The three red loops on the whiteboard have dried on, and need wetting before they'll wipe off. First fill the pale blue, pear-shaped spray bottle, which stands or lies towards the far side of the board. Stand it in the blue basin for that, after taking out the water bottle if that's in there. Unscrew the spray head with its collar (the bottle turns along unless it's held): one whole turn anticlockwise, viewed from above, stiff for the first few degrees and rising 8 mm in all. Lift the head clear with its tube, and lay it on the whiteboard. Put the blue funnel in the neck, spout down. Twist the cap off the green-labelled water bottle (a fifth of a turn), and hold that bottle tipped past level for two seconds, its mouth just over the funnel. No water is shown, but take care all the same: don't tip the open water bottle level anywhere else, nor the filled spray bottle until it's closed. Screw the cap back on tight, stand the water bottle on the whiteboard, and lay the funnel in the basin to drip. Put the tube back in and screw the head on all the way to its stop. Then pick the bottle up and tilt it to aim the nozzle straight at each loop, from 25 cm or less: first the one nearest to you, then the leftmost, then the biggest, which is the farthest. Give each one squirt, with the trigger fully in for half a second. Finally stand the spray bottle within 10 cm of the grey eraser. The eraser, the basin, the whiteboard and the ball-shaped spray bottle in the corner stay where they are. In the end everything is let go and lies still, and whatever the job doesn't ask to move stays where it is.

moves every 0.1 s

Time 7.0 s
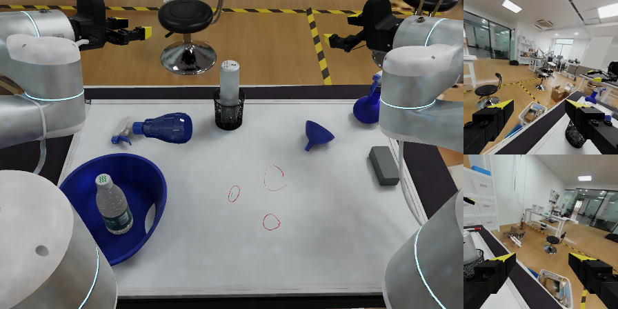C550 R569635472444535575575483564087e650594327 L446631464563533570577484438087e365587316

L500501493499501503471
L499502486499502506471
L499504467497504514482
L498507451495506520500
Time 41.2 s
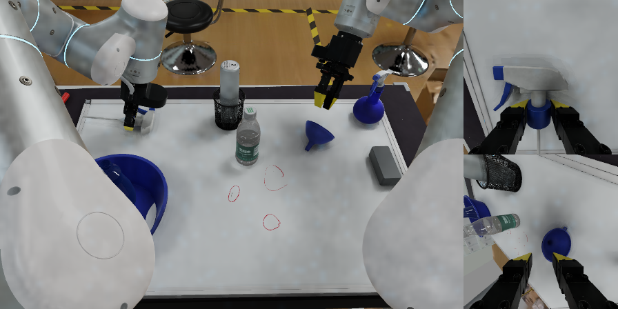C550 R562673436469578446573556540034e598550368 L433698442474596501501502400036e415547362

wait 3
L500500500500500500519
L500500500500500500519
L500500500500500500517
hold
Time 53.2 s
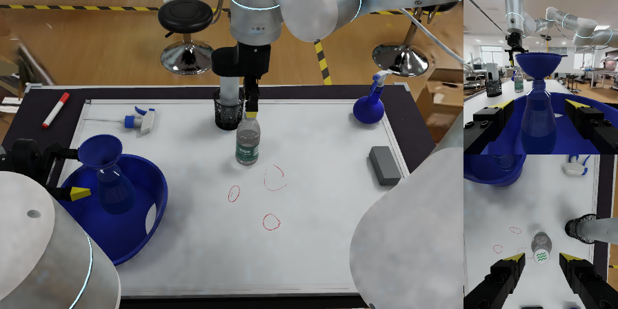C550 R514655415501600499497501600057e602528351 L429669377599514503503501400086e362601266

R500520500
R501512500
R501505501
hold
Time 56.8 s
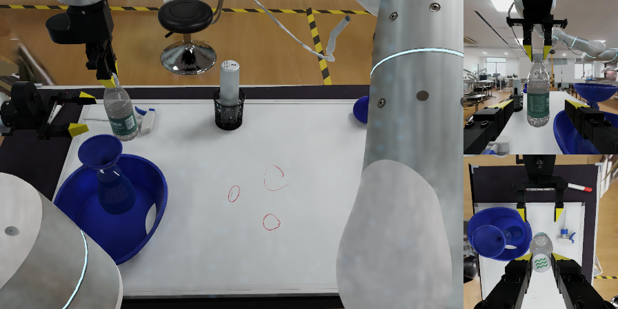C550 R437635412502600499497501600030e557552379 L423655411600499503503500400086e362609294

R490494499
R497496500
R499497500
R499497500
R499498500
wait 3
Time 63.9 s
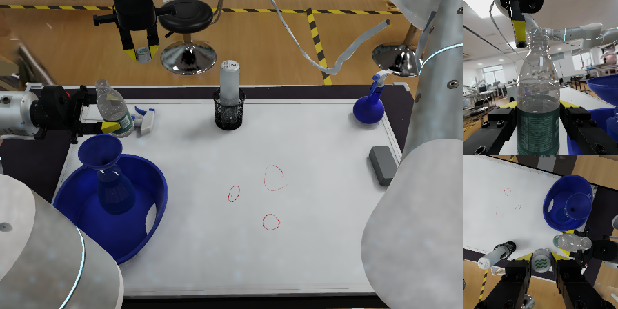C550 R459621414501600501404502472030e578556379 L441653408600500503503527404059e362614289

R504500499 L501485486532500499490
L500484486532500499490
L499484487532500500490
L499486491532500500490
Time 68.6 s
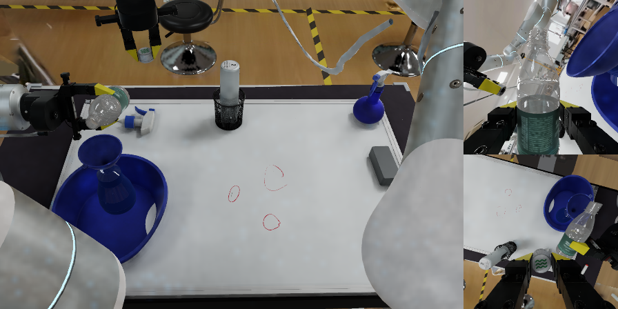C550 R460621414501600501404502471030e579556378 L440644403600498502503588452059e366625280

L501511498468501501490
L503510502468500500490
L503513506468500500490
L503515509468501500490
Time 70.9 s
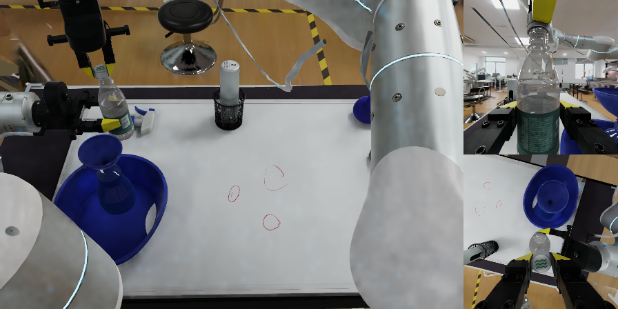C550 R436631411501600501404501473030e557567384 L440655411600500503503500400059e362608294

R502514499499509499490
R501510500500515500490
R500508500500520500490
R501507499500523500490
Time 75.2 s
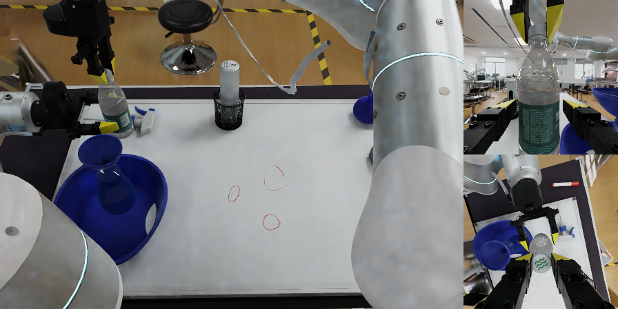C550 R436633412500600499522501598029e560566384 L439655411600499502502500400079e362608294

R521501502 L481500501
R530501502 L472498501
R544503509 L464496503
R552505514 L462493503
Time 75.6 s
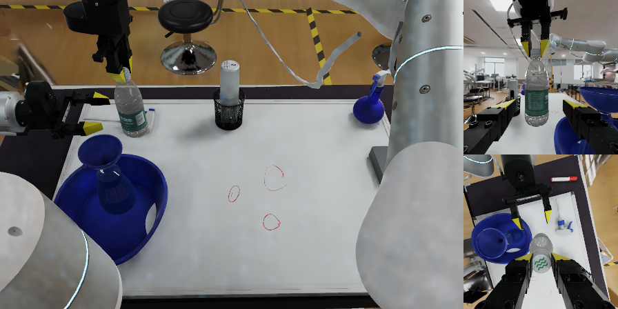C550 R445632413499600499521501598029e568561382 L432654410600498501501500400079e361607294

R555509528 L470492503
R553512539 L478492503
R542522547 L489494502
R532530552 L495497502
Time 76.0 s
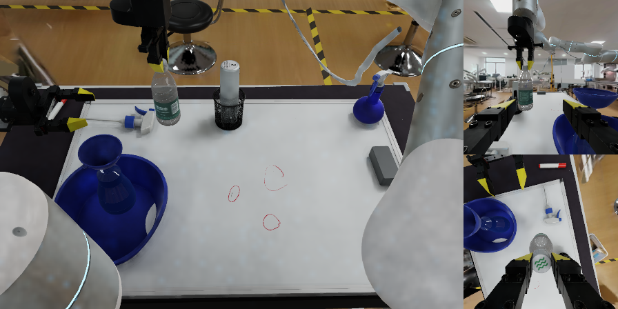C550 R464637429499600500520500598029e580557378 L423651411600499502502500400079e361605294

R521538543500502498490 L498499501
R513543533 L499499501
R506541517 L499499501
R505538508 L499498501
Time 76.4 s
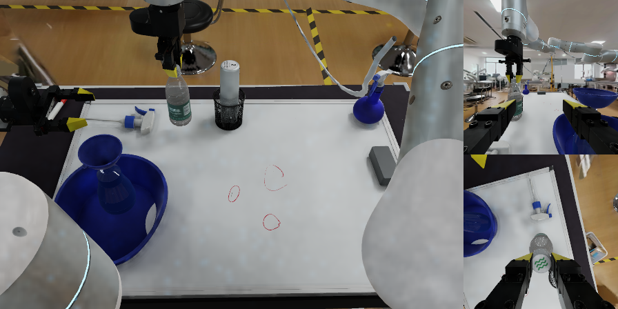C550 R468651440500600500522500598029e577560380 L423651411600499502502500400079e361605294

R503530502 L499498501
R503524501 L499499501
R501516500 L499499501
R501511500 L499498501
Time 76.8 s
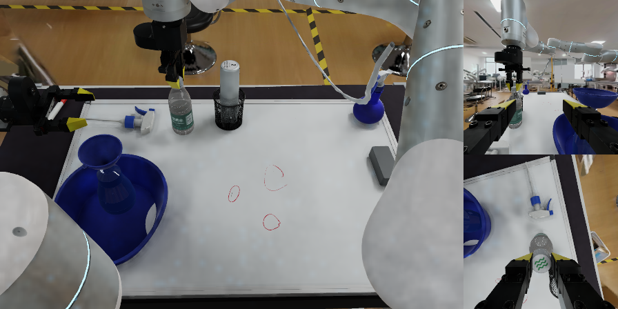C550 R469659440501600500522500598029e576562380 L423651411600499502502500400079e361605294

R500506500 L499498501
R501503500
hold
hold
hold
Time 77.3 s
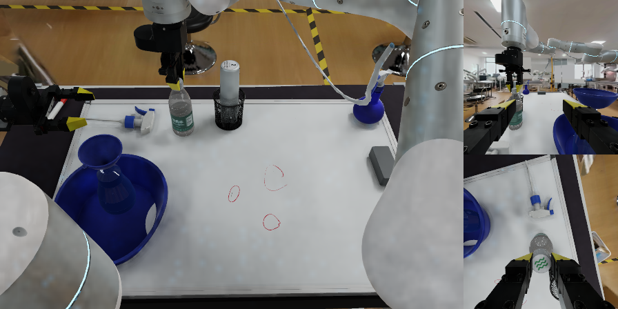C550 R469660440501600500522500598029e576562380 L423651411600499503503500400079e361605294

hold
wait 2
R500500500500500500523
R500500501500500500523
R500500501500500500520
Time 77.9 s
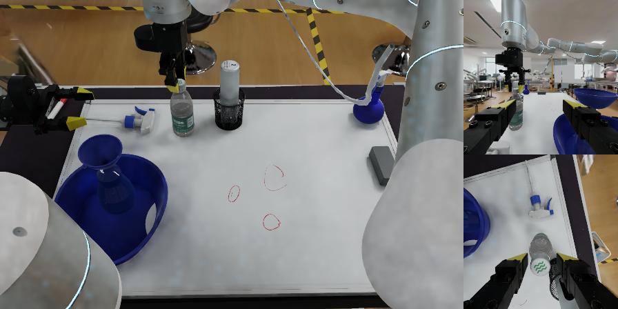C550 R469660440501600500522500598049e576562380 L423651411600499503503500400079e361604294

hold
hold
hold
hold
R500496499 L501502502500500503476
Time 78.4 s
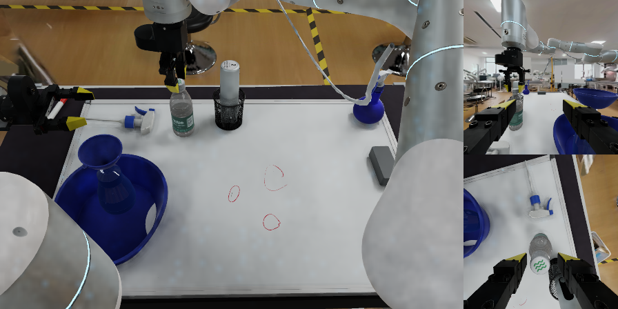C550 R469660440501600499522500598051e576562380 L423651411600500503503500400075e361603294

R500492499 L502504504500500506476
R499480500 L505508508500500515486
R500471500 L509512512500501521500
R496461493502494502500 L512512515500502526500
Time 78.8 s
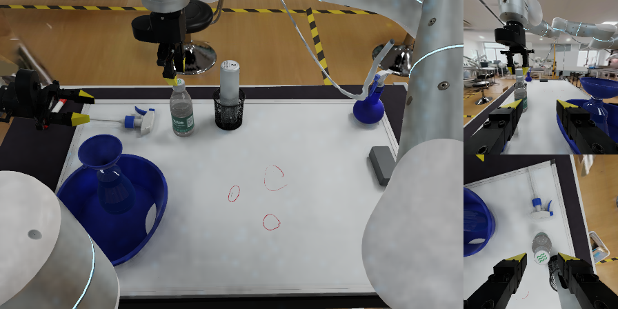C550 R469652439501600499520501598051e577561380 L423656416597524504505500400057e361594297

R494458486503489503500 L515514517499502529500
R489464466504480505500 L516515517500502531500
R485472452506473507500 L518515516500503531500
R484488436507468506482 L518517515499503530500
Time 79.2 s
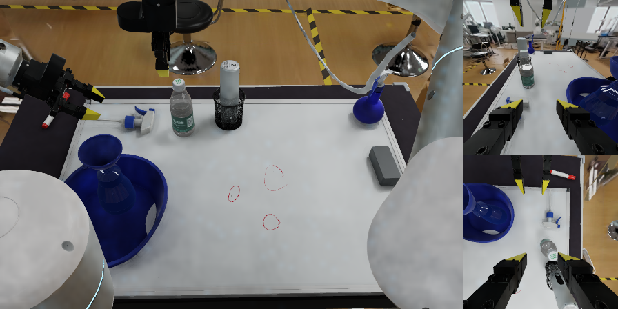C550 R463638427492599506490493599048e585557377 L425664424577563504505500400057e364575306

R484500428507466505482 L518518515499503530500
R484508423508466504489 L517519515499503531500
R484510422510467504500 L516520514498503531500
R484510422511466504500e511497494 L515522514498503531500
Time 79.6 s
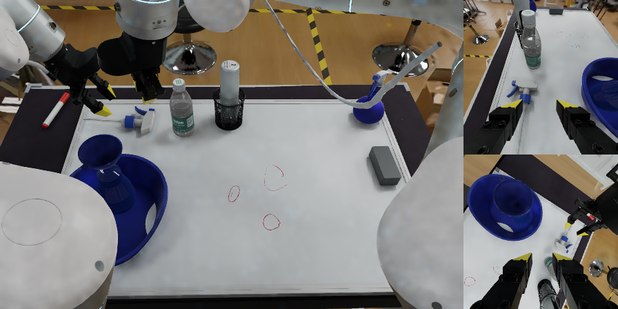C550 R455639401479597513447477582034e593558374 L428670432543590503505501400057e376555323

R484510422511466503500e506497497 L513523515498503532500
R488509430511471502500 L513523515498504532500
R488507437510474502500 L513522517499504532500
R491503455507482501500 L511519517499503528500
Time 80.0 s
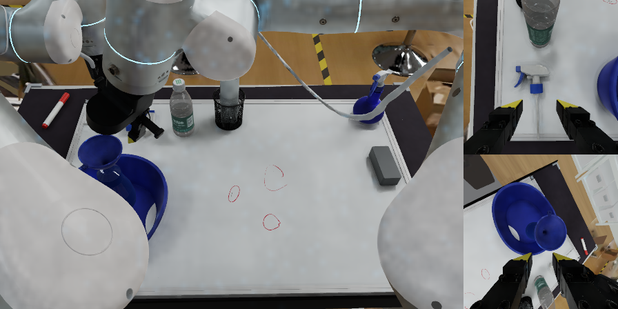C550 R450641379470594518423465554034e594557374 L430677437504600501505501400057e397540342

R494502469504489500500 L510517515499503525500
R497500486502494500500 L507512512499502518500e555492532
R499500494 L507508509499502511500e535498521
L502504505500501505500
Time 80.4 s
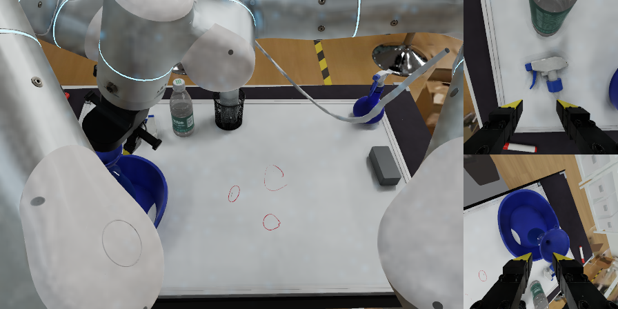C550 R449641371468593518418463544034e593558374 L433682442478598499503500400057e418535355

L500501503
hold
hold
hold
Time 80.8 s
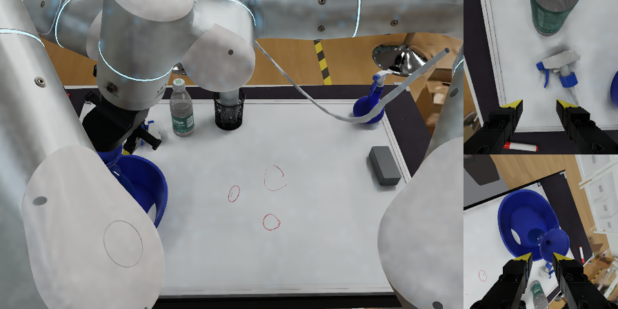C550 R449641371468593518418463544034e593558374 L433682442477597500502500400057e419535356

hold
hold
R499506501 L502501494500497498500
R497512501 L505501489501493496500
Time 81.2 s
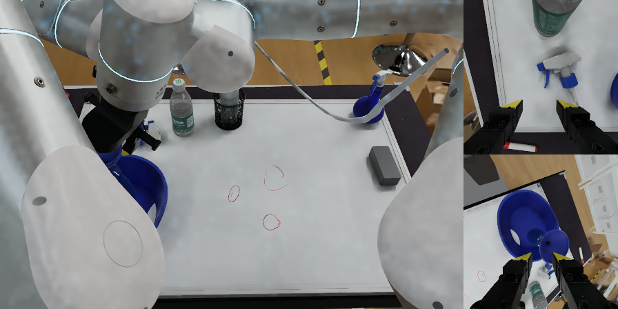C550 R448642371468593518418463544034e592558375 L434682442479598500506501400057e418535355

R495522503 L511503475502485491500
R494527504 L516505464503478488500
R494527505 L515513459501477487500
R495523504499501500500 L514520461500478487500
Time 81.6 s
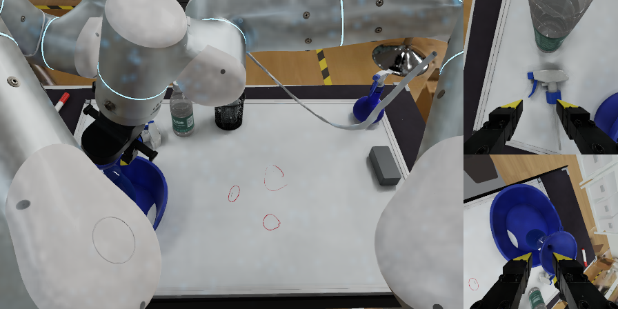C550 R445651372468593518418463544034e588560377 L440684432494600502536504407057e411535350

R497515504 L508527472499485491500
R499511503 L503531481498493495500
R500505503 L501529490499497498500
R500503502 L500525494
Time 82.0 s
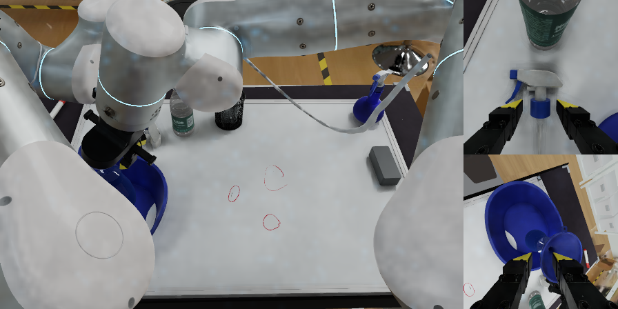C550 R445654373468593518418463544034e586561378 L442694427501600501546501411057e407540352

R501502502 L499517497
L499511498
L500505500
L500503500
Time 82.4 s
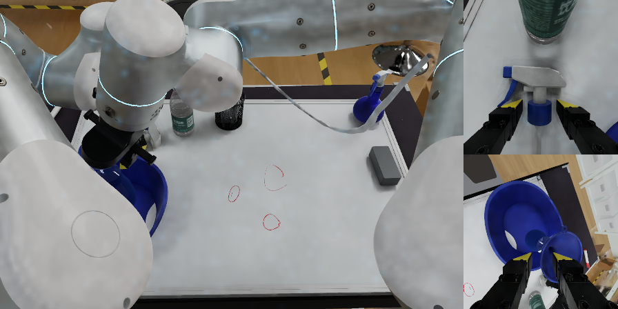C550 R445654373468593518418463544034e586561378 L441698426501600501546501411057e407543354

hold
hold
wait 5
R500500500500500500466 L500500499500500500460
R500500500500500500466 L500500500500500500460
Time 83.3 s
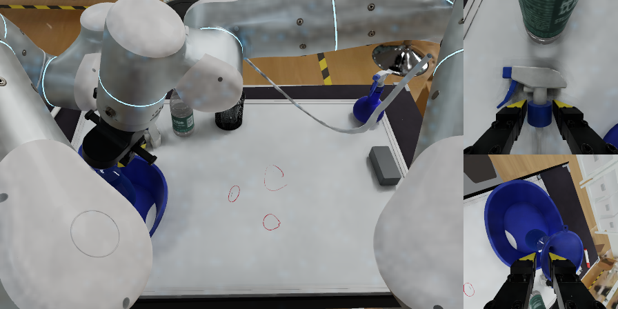C550 R445654373468593518418463544013e586561378 L442698426501600501546500411040e407543354

R500500500500500500480 L500500499500500500460
R500500500500500499495 L500500499500500500465
R500500499500500499495 L500500499500500500465
R500500499500500500495 L500500499500500500465
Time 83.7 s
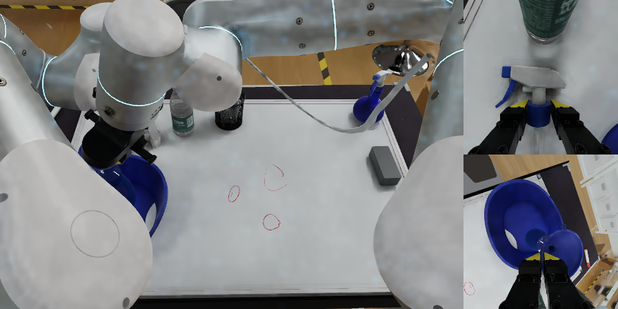C550 R445654373468593518418463544005e586561378 L441698426501600501546501411036e407543354

R500497499
R500495499
R500489499
R499483499
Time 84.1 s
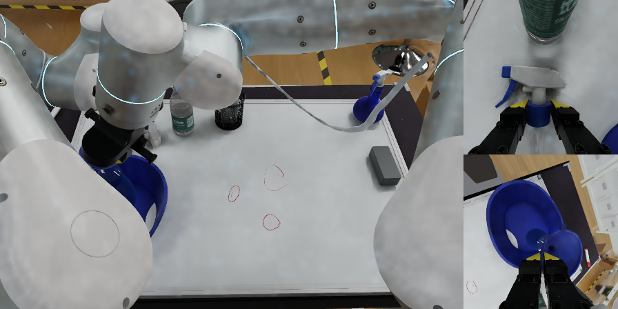C550 R445653373469593518418464545005e587560377 L442698426501600501546501411036e407543354

R498476500 L500496500
R498473500 L500492500
R496473496500499500496 L500481501
R494475491 L501472502
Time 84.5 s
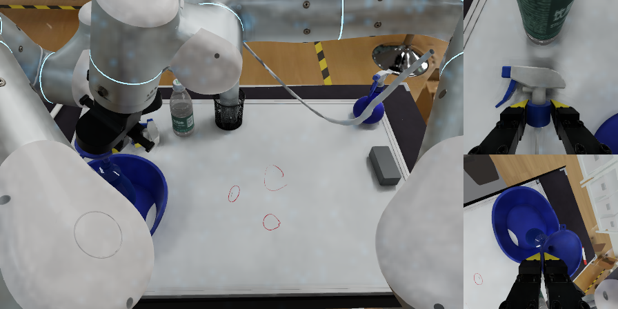C550 R445644373470594518418465545005e587560377 L441694425501600500546500411036e405541351

R490485480499496494496 L502462503501502494490
R487496471497494488496 L503457503501504488490
R481510464495489481496 L501454504502504480490
R480520464494487476496 L500453503502505474490
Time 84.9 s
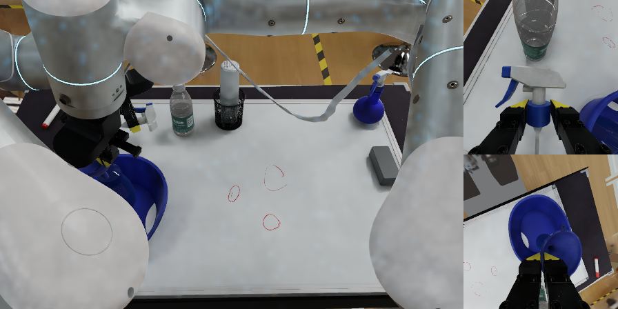C550 R444647362493599512408489537005e572565381 L443679425520598499537492407036e393540337

R478528467491486474496 L498453502503504469490
R478531470488486474496 L495452503504504468490
R481534480487488475496 L491452503505505468490
R482536483487490477496 L489452504505504468490
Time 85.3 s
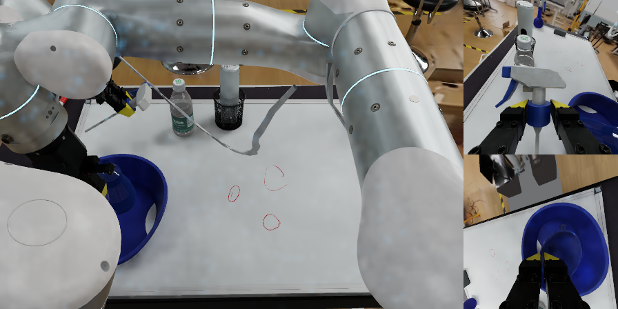C550 R442661354531595501406530516005e541585384 L443662423561579498520481404036e372557316

R486535489489494484496 L485453504506503468490
R488533490491496490496 L483455502507503468490
R495529498496499495496 L479457500508502468490
R497526498 L477458499508501468490
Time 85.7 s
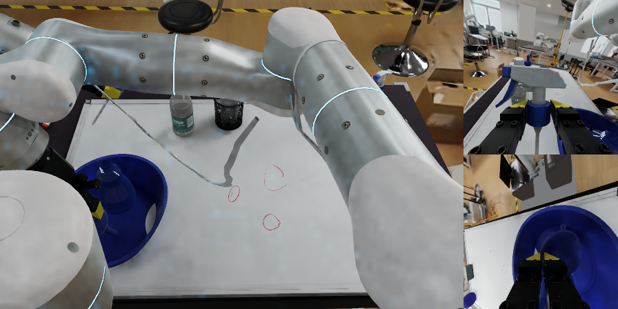C550 R438674351543590495410543508005e528598381 L439644420590543497505485401036e363577304

R500523500 L476460498508500468490e491548481
R501521500 L475461497508500468490e495547485
R501515499 L479466497507499472490
R501510499 L481470498506499475490
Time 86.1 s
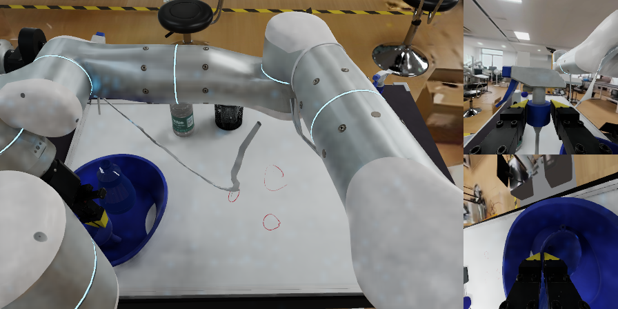C550 R439681351543590495410544509005e528600381 L433629418600502498498494400036e361594298

R499503499 L487478499505499483490
L491487501504498490490
L495492501502499495490
L497496501
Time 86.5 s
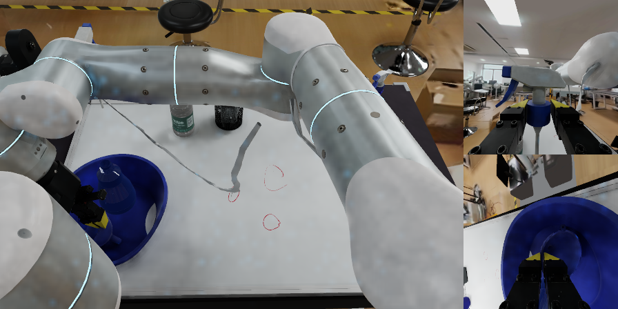C550 R439682351543590495410544509005e528600381 L430624417599489499499498400036e361602297

L498498501
L498498501
L498498501
L498498501
hold
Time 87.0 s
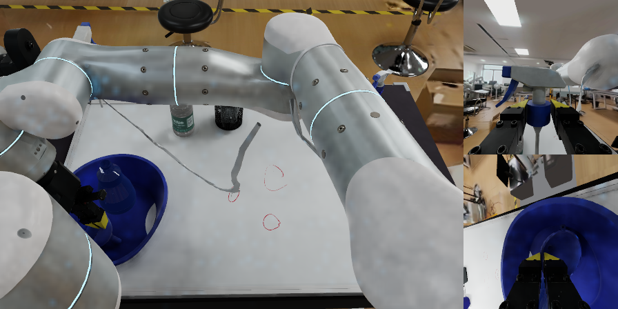C550 R439682351543590495410544508005e528600381 L430624418599489499499498400036e361602297

hold
hold
hold
R500500500500500500524
R500500500500500500524
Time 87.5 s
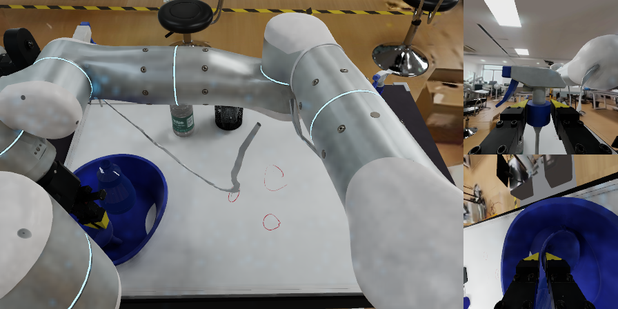C550 R439682351543590495410544508017e528600381 L430624418599489499499498400036e361602297

R500500500500500500518
hold
hold
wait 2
R498497501
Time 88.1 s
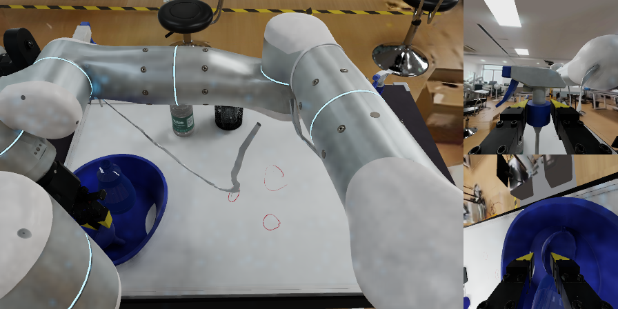C550 R439682351543590495411544508027e528600381 L430624418599489499499498400036e361602297

R496493501
R491482501
R487474501
R482464501497492503500
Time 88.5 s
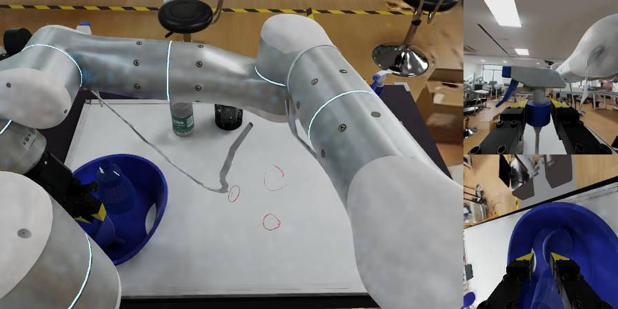C550 R436674352544590495410544506027e525600380 L430624418599489499499498400036e361602297

R481459502494485505500
R481453502489474507528
R483450504486464509528
R485448505485458510517
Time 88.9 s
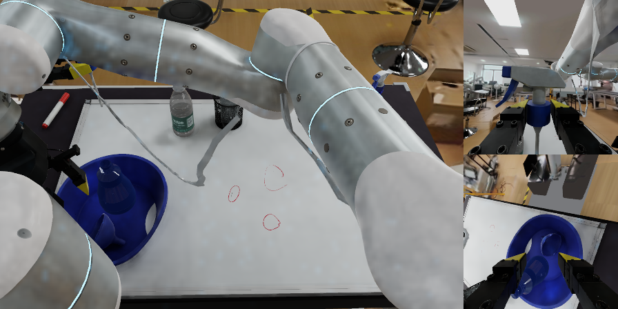C550 R429656353537593497415532458054e523597379 L430624418599489499499498400036e361602297

R488447506485455511500
R492447509486454511500
R495447512488454510500
R499447515490454510500
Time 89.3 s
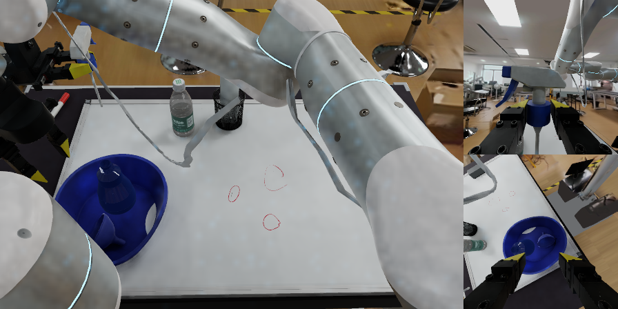C550 R426636356525597499463508407055e525590380 L430624418599489499499498400036e361602297

R502448516490453510500e518478505
R509450521492453510500e525477507 L502500493500503500490
R514455525494453509500 L504499486500505501490
R519461530496453508500 L508499470500510502490
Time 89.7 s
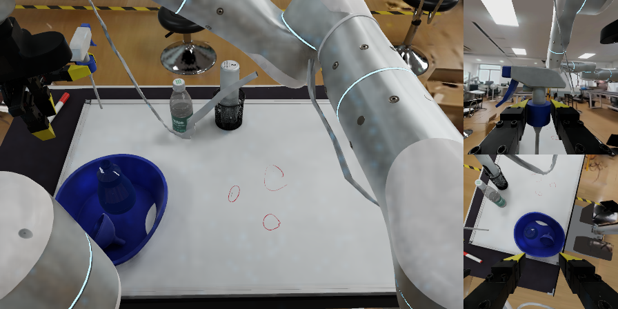C550 R429617364512599500537495407055e534583383 L431623413599489494493499400036e361600297

R521460530497453509500 L511499455499515502490
R521465531498458509500 L515499441499519503490
R520471531499464507500 L516499434499522503490
R514482523500476504500 L515497438499521503490
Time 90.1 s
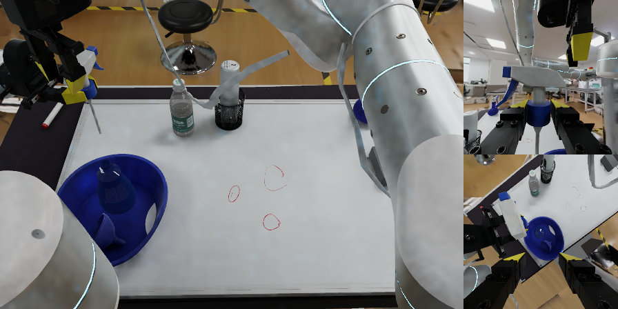C550 R436604375501600500583499445055e547578385 L436622390594492467466497406036e360594295

R509488515501486503500 L514498446499518503490
R504495506500494502500 L510499462500512502490
R502498502 L507500475500508501490
L504501488499504500490
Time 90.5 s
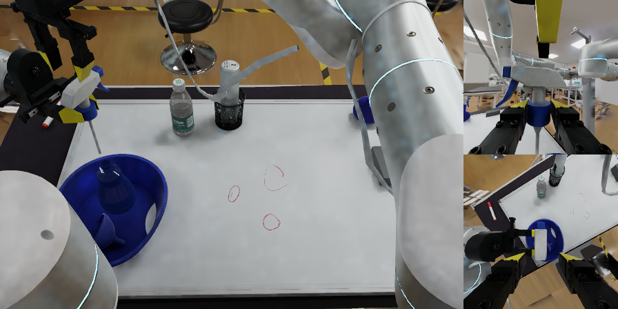C550 R437602378499600500588501452055e550577385 L439621377588494452452496412036e360590295

L502501496
L501501498
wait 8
R501504500
R502508501
